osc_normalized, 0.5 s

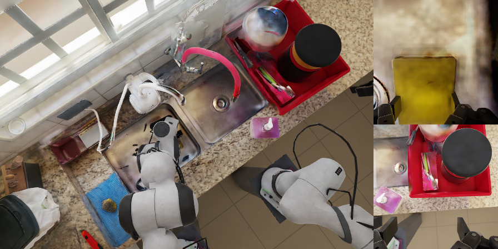R 201 -591 462, 26 -2 -97, -9 -100 0, 88. L 467 11 -128, -6 -3 -100, -15 -99 4, 70. Camera 318 16 1214, 13 -9 -99, -58 -82 0

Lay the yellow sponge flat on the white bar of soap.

[0.000, 0.000, 0.000, 0.000, 0.000, 0.000, -1.00, 0.003, -0.007, 0.155, 0.000, 0.000, 0.000, 0.31]
